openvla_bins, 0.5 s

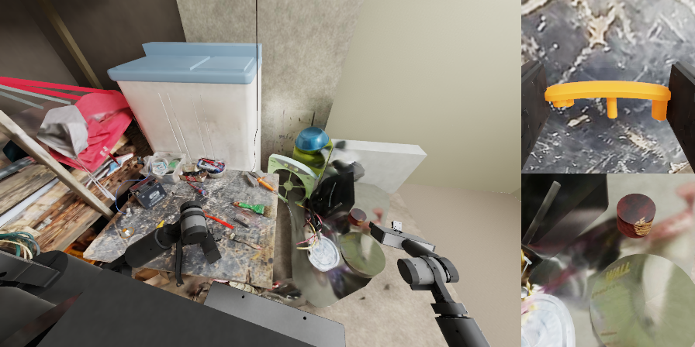R 524 235 724, 19 -3 98, 95 24 -18, 86. L -198 314 691, -1 71 71, 55 59 -59, 49. Base. Head 16 44. Camera 745, 0 -71 -70

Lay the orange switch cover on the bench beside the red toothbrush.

128 128 128 128 128 128 255 127 118 124 128 125 124 113 128 128 128 128 128
